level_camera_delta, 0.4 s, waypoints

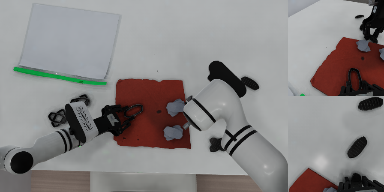R 39 830 25, 0 100 0, 69 0 -73, 31. L -171 822 20, 60 73 33, 48 0 -88, 30. Camera 843, -14 99 9, 99 14 0

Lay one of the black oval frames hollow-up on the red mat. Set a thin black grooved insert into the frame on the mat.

R501501500500500500485 L500500500500500500492
